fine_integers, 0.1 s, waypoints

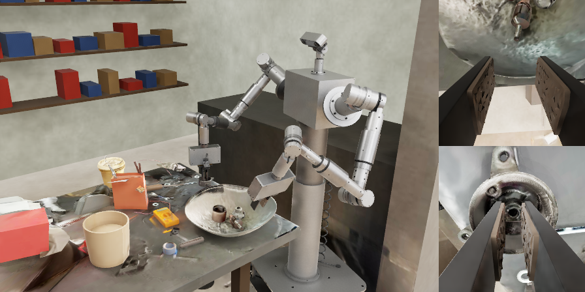R 454 -152 41, 0 1 -100, 100 -9 0, 11. L 435 417 177, 14 -48 -86, -96 -26 -1, 32. Camera 1018 1616 884, -32 -88 -34, -94 34 0
45392,-15216,4115,-23096,-21200,-61,1117,43519,41724,17681,21945,-16847,6081,3175

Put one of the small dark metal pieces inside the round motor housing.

45392,-15216,3115,-23102,-21284,-70,836,43565,41737,17618,21886,-16815,6107,3212
